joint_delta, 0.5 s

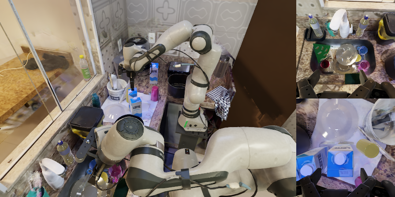R joints 9 -10 -16 -139 -5 130 -25, 463 -367 219, 1 -2 -100, 36 -93 3, 89. L joints 7 -63 5 -163 -2 127 11, 350 360 377, 47 -2 -88, 0 -100 2, 89. Camera 72 623 1031, 19 -72 -66, -97 -26 0

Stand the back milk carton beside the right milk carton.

R503514496508521496490501
